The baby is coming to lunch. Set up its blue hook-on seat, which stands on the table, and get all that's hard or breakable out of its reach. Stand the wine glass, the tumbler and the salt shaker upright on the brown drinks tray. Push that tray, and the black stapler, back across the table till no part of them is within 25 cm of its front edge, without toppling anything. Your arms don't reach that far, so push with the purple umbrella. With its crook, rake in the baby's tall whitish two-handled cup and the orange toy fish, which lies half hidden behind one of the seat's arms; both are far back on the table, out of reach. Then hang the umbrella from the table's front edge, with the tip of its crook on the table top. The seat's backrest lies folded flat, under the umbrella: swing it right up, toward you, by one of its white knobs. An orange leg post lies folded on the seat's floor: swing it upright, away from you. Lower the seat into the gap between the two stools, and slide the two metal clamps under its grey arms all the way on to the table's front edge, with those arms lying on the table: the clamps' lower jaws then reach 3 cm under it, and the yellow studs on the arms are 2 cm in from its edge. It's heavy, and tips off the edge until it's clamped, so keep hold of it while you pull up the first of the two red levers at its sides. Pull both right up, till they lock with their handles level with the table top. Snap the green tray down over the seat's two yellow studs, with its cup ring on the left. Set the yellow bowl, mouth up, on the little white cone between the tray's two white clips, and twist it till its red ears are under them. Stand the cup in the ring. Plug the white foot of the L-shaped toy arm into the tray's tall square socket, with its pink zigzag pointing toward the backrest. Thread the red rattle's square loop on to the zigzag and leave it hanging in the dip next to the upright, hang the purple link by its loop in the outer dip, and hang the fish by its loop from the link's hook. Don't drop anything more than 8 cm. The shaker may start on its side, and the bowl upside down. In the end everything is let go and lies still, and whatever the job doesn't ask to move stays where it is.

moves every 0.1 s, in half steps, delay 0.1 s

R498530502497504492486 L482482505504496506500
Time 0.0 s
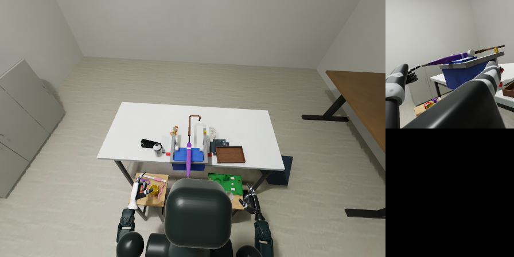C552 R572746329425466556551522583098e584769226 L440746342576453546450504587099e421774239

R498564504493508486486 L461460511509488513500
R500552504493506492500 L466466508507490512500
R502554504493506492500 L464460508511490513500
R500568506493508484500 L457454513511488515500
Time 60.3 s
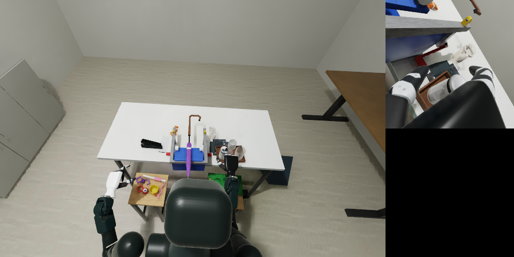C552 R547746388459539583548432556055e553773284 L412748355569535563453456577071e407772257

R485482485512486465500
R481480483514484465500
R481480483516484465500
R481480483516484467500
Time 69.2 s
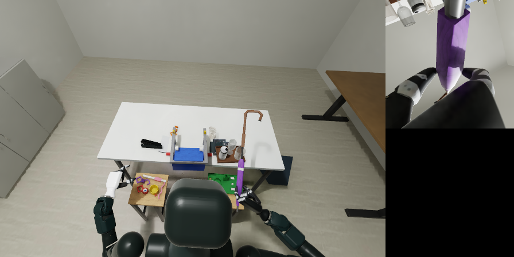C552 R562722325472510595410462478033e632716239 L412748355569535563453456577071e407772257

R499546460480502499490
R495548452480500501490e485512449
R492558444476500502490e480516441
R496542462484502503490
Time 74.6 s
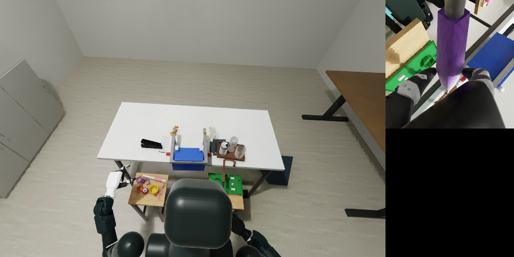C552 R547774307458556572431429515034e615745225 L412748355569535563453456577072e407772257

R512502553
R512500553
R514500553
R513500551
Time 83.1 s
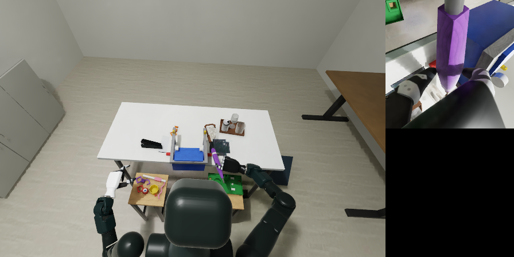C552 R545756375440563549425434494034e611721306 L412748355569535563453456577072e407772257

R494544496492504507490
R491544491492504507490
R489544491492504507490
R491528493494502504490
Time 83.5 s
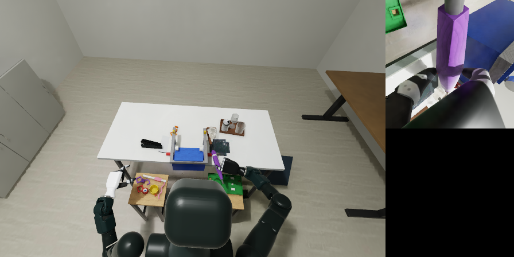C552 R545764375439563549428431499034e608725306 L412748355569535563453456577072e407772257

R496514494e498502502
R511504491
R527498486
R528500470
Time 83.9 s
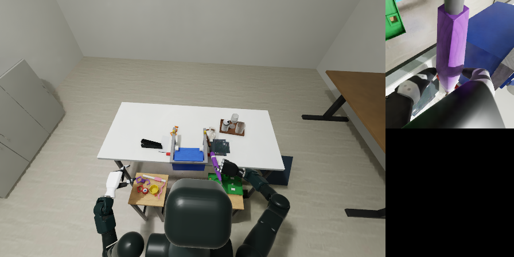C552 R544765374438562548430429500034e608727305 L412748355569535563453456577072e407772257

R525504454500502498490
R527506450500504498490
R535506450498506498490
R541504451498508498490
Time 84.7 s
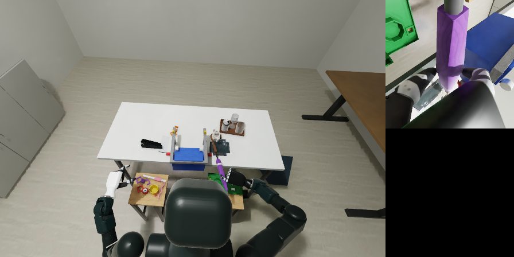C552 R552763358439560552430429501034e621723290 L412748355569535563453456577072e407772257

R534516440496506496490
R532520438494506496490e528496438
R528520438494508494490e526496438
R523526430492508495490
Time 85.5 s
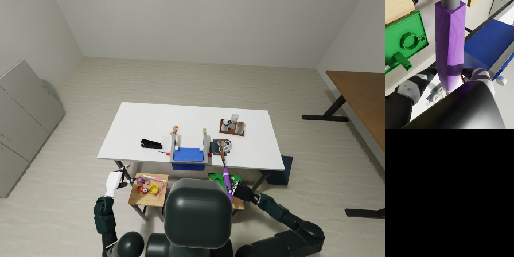C552 R558762338443559557431428505034e629719272 L412748355569535563453456577072e407772257

R508518435494506496490
R507518453494504496490
R503516460494504496490
R501514460494504496490
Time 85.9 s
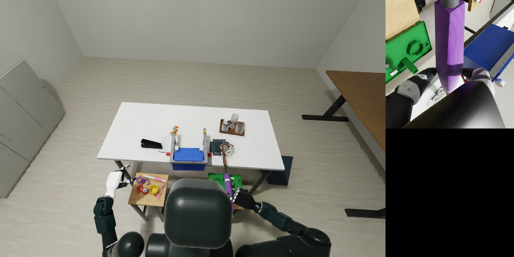C552 R559763330445559559431428508034e631716266 L412748355569535563453456577072e407772257

R501514458494504496490
R502514470496504496490e504504472
R502514474496502496490e502508472
R500516472494502498490
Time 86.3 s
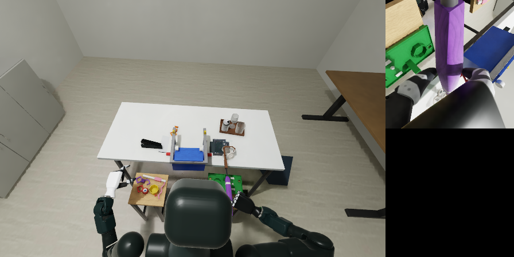C552 R559763325447560560430429510034e632716262 L412748355569535563453456577072e407772257

R496514470494502498490
R496512474
R498512476
R498512476
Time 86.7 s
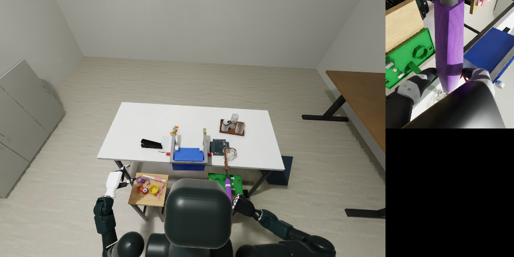C552 R558763322448560560430429511034e632716259 L412748355569535563453456577072e407772257

R501512482e499508480
R501510488e499508482
R501514488
R499514490
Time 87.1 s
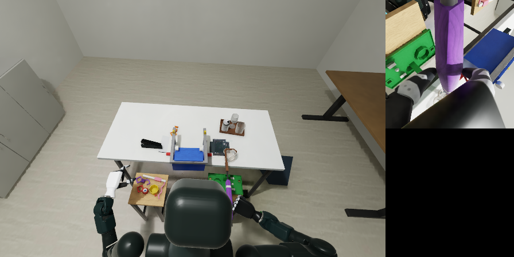C552 R558763320448561561430429511034e633716257 L412748355569535563453456577072e407772257

R499512492
R500510494
R502508496
R500506496
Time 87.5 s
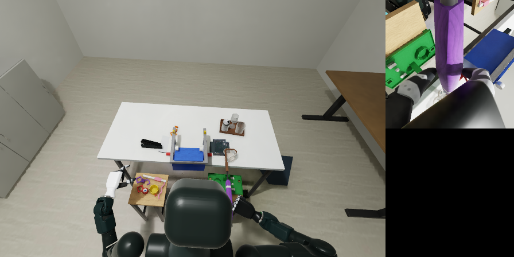C552 R558764320449561561430430511034e633717257 L412748355569535563453456577072e407772257

R500504496
R500504498
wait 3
R507496510
R513492519
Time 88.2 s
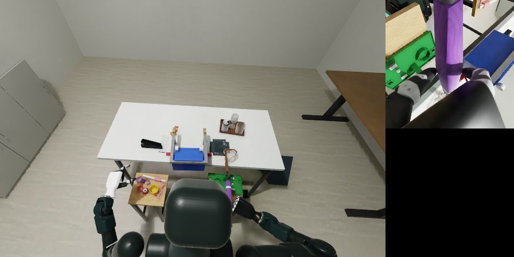C552 R558764319448562560429430511034e633717257 L412748355569535563453456577072e407772257

R516486529
R518482535
R516470533
R512460531
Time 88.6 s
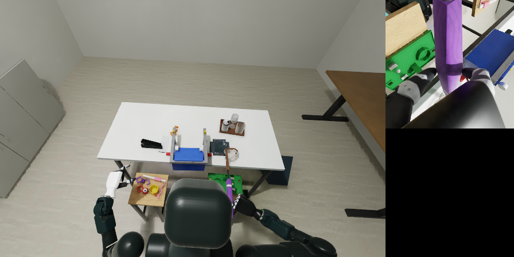C552 R559763322447563558430430513034e633715258 L412748355569535563453456577072e407772257

R510444523
R507428522
R505420516508500499490
R503422512508500499490
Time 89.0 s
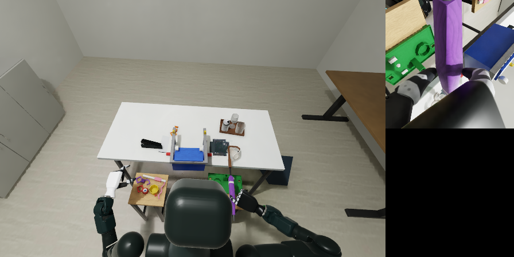C552 R561756325449564557430430516034e634710259 L412748355569535563453456577072e407772257

R503448510508500499490
R503468508508498499490
R501480508506498502490
R499482508508500501490
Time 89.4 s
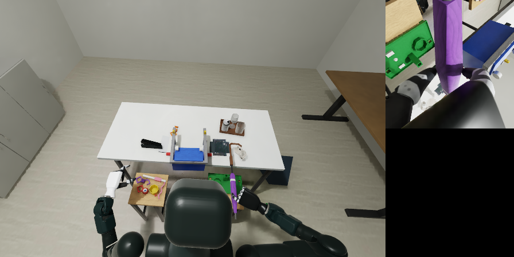C552 R562750325449565557429431516034e634704258 L412748355569535563453456577072e407772257

R499482508508500501490
R499482508508500501490
R499486508
R498490506
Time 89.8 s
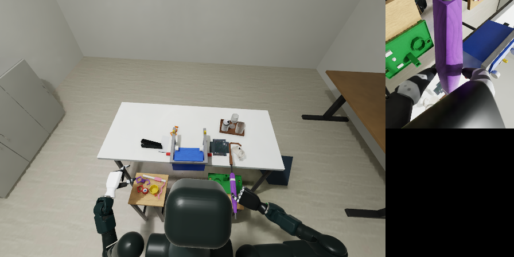C552 R562749326449564557430430515034e634704258 L412748355569535563453456577072e407772257

R500494502
hold
hold
hold
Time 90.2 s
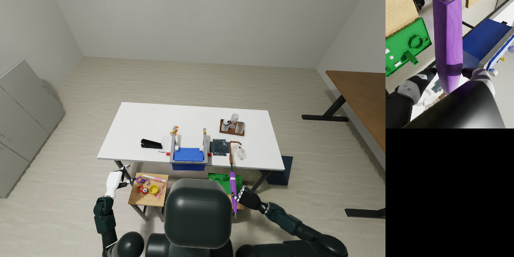C552 R562748326449563558430430514034e634704259 L412748355569535563453456577072e407772257

hold
R498512498
R496524496
R496530496
R494532494
R493526488
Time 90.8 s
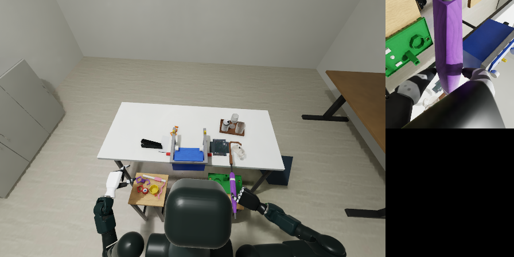C552 R562751326449563559429431513034e634706259 L412748355569535563453456577072e407772257

R495520484
R499518480
R501518480
R501518478
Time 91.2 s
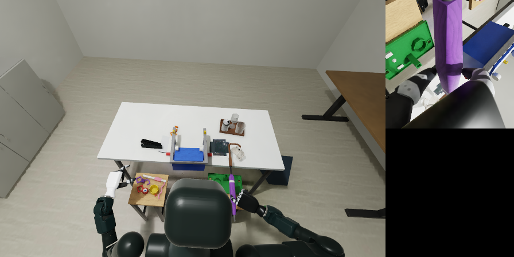C552 R561754324449562559429430513034e634708258 L412748355569535563453456577072e407772257

R499518478
R495518482
R493518486
R493512492
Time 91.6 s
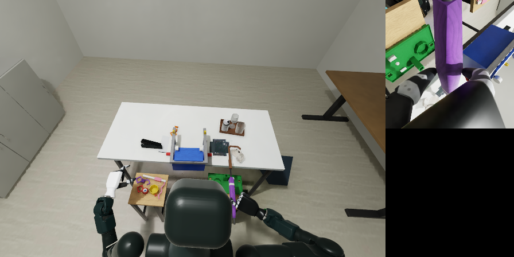C552 R561756321449562559429430513034e634709257 L412748355569535563453456577072e407772257

R492512495
R489516493
R492514495
R492514495
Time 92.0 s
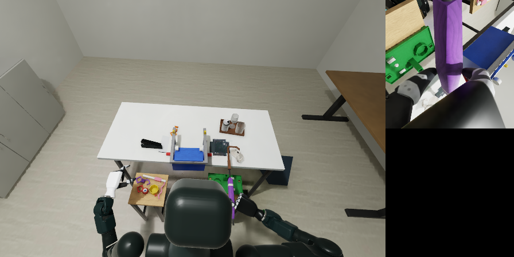C552 R559757320449562559429430512034e634710256 L412748355569535563453456577072e407772257

R489516493
R491514493e497520490
R496510494e497516490
R497512492492500503490
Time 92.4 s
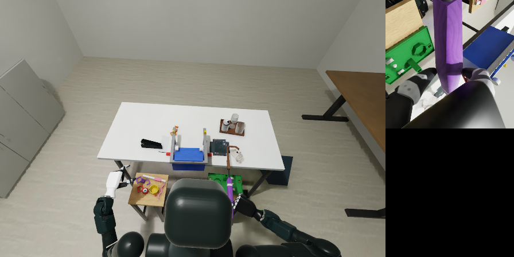C552 R558758320449561560430430512034e633713256 L412748355569535563453456577072e407772257

R497512492494500500490
R500508496
R500508496
R500506498
R500504498
R500504498
R500504498
R500504498
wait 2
R492500497
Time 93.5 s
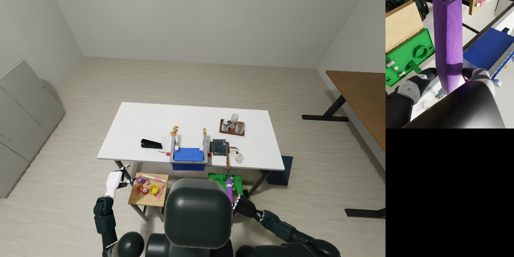C552 R558759320449562559430430512034e633714256 L412748355569535563453456577072e407772257

R484500493
R480496493
R482496493
R484496493
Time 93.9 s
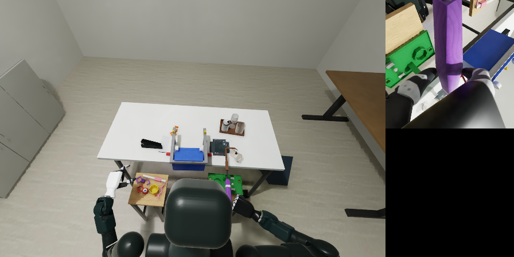C552 R555759319449563559429430513034e633715256 L412748355569535563453456577072e407772257

R486496495
R486496495
R486494497
R490494499
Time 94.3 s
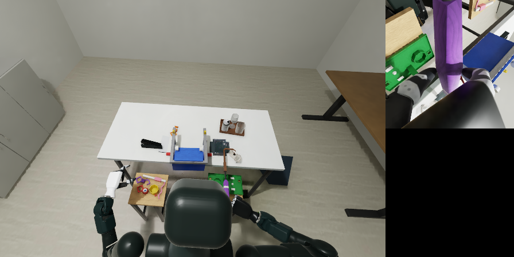C552 R553759318449563558429431513034e633716256 L412748355569535563453456577073e407772257

R496494500e497510492
R498494502e499508492
hold
R498496498
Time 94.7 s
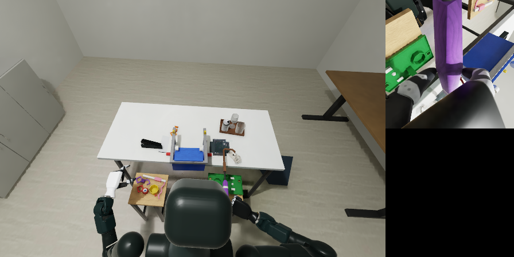C552 R552759317449563559430430513034e633717255 L412748355569535563453456577073e407772257

R500496500
hold
hold
hold
R509494507
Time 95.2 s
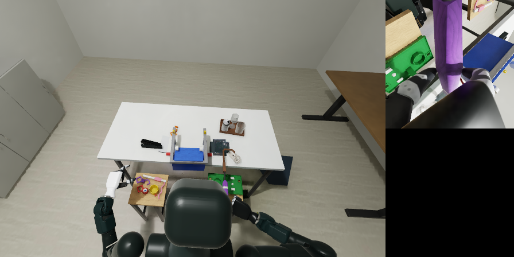C552 R552759317449563558430430513034e633717255 L412748355569535563453456577073e407772257

R517490515
R523490521
R525494520
R525494520
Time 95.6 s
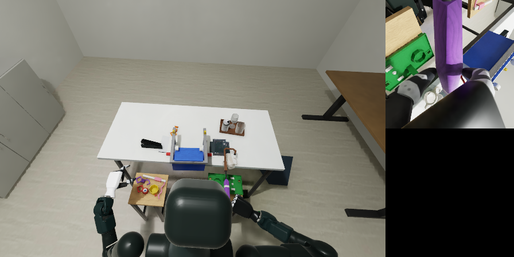C552 R554759319448563558430430514034e633716255 L412748355569535563453456577073e407772257

R521494521
R517494517
R511494511
R509494509
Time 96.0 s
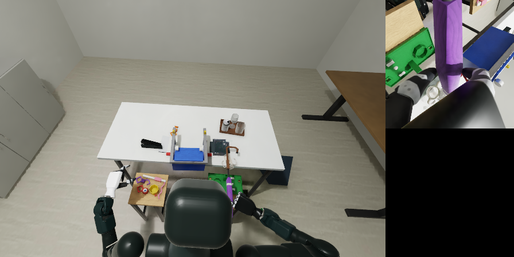C552 R558758322449563559430430514034e633714256 L412748355569535563453456577073e407772257

R511494511
R513494513
R513494513
R509494511
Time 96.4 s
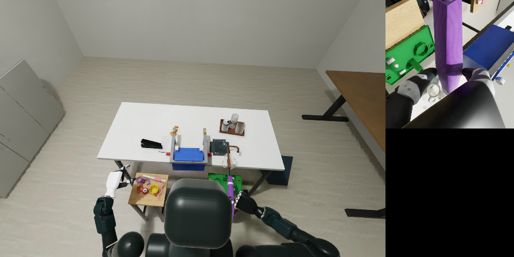C552 R560758324449563558430430514034e633714256 L412748355569535563453456577073e407772257

R505494508
R502494504
R500496502
R500496502
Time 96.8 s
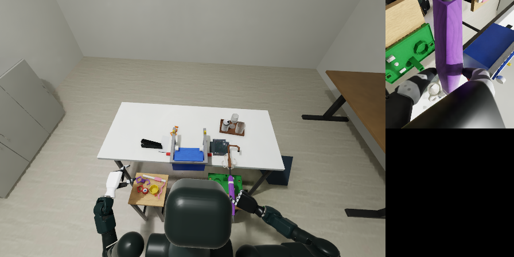C552 R561758324449563559430430513034e633713257 L412748355569535563453456577073e407772257

hold
hold
hold
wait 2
R488486505503502508490 L528490502508504497475
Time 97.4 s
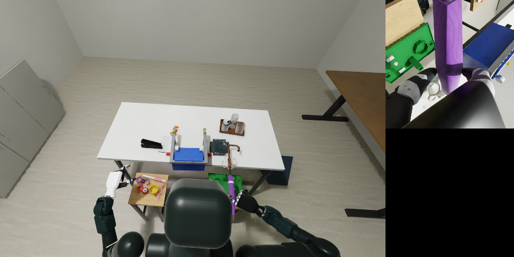C552 R561757325449562559430430513034e633714257 L412748355569535563453456577073e408772257

R478474507507506518490 L556480502516506497475
R478478505507506516490 L554482502514506497491
R476478506505506518490 L558478502514506497500
R473474510505508520490 L564474502518506497500
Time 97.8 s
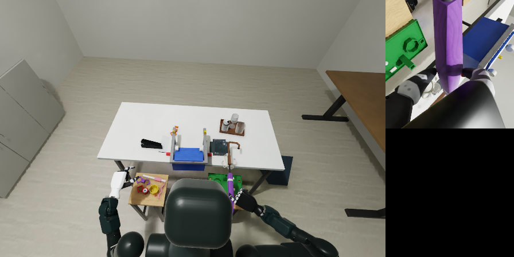C552 R558753326446556562436424512034e633716257 L419746355571530563454452575050e413774257

R471468514508510524490 L576470501522508495500
R469464514510510525490 L578472501522508495500
R469466514510510523490 L578472501522506495500e542512503
R467466512508508524490 L578470501522506495500e536510502
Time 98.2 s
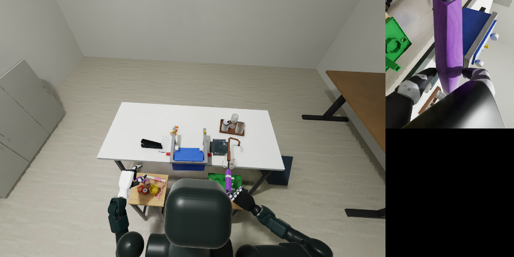C552 R553746329442544569448415510034e631723257 L433741355574520564455443569050e422777259

R467466512508508526490e471574490 L578474499520508497500
R467464514510508525490e465582486 L576474499520508497500
R464474506506508526490 L576470499520508495500
R462474504506508526490 L578470501522508495500e535506510
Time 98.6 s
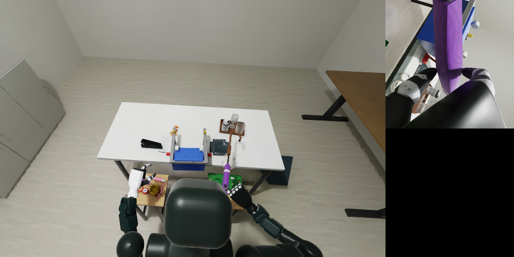C552 R548738333441530575462408507034e626734257 L447737355577510563457435563050e430779259

R465462510510508527490 L578470503522508495500e525504508
R467460514510508527490e440588496 L578476501518510497500
R467458516512508525490e430594497 L576476501518510495500
R462466508508508528490 L576474501520508495500
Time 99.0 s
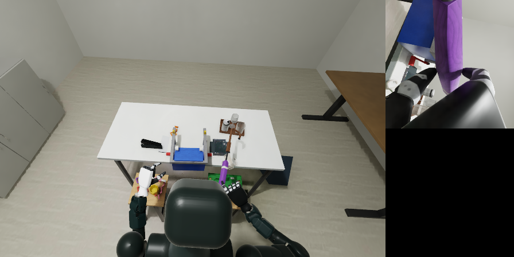C552 R543731336442516580476403502034e619746257 L461732356580500560458428555050e436780261

R458468509506506528490 L576474503520508495500e513500519
R463460512510508527490 L576472503520508493500e499498522
R463456512512508527490e402580510 L578476503520508497500
R463456512510506527490e392580507 L574476503518508497500
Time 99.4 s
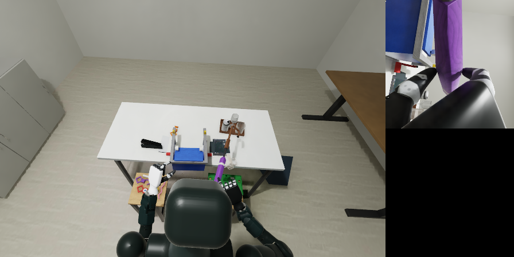C552 R537725338445503584491400498034e606759259 L475727356582489556458422546050e441780265

R461464511508506530490 L574472503518508495500e516498535
R461466513506506530490 L576470501520508495500e507496540
R465462516508508528490 L578474501520510499500
R467458516510508527490e381546516 L578474503520508499500
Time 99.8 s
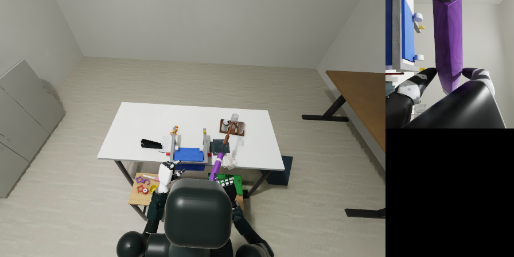C552 R531719341450489586507401492034e589770262 L489722356584480551458417537050e445780271

R467456514510508527490e371542512 L576472503520508497500
R463460510508506530490 L578470499520510495500e508488558
R466468508506504524490 L574472501520508495500e496486562
R476474506505504518490e418512507 L570478501518508501500
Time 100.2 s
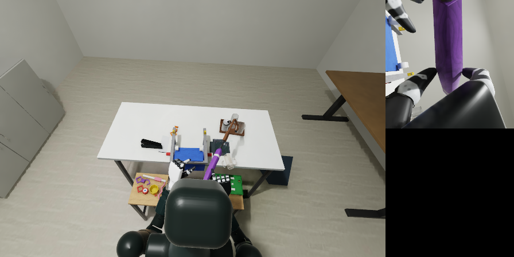C552 R525712344458477588521403485034e570777265 L502717356585470544456414527050e450778279

R484478503505502512490e430508501 L558480502514506501500
R484484501503500510490 L544482501512504499500
R488490501503500508490 L534484500510504497500e500488536
R492494499 L528488500508504497500e492488535
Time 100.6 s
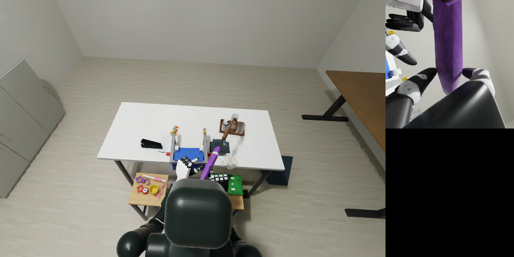C552 R523709345461472588528406482034e559778266 L512714356586466538456412520050e452776286

R494496498e476502496 L526492500506504502500
R496498498e478502493 L520492501504502502500
R496500496 L516492501506500500500
R496500496 L516492501
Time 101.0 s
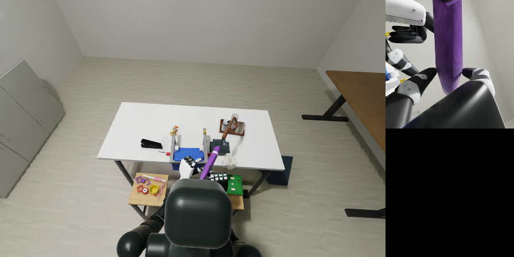C552 R523708345461470587529406481034e556778266 L516712356587465535457412518050e452775291

L520492501504502500500e499490522
L518492501e498490524
L512494499
L504498502
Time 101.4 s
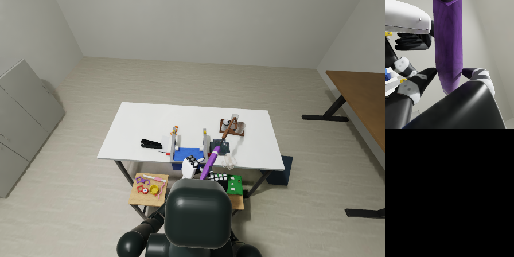C552 R523708345462470588529406481034e556778266 L519711356587464534457411516050e452774293

hold
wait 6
L516488503
L532478506498502500500
L542472505
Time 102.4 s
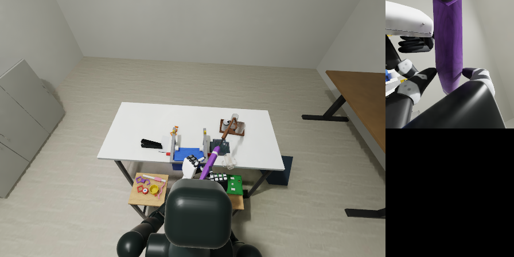C552 R522708344461471587529406481034e556778266 L521710357587464535457411516050e453773295

L542470503498502498500
L526480502498500500463
L512492499500500500463e501494512
L504498498500500500487e493496511
